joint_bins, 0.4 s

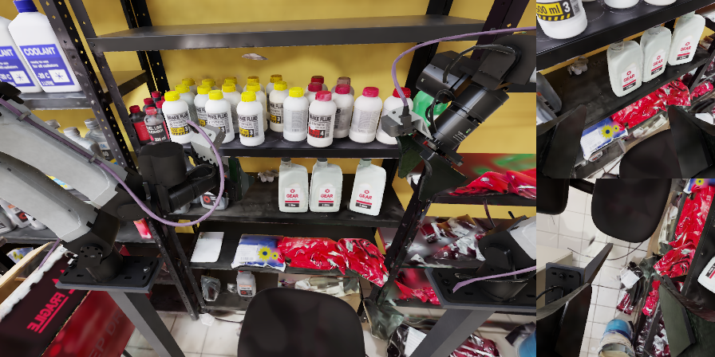R joints 34 62 61 -75 -30 -62, 120 -247 61, -10 54 -84, 98 18 -1, 69. L joints -73 69 14 49 -40 -3, 196 131 28, 84 -54 -8, -54 -84 -1, 84. Camera -293 4 375, 80 8 -59, 7 -100 -4

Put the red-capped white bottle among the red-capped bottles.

128 128 128 128 128 128 204 128 129 128 129 127 128 243
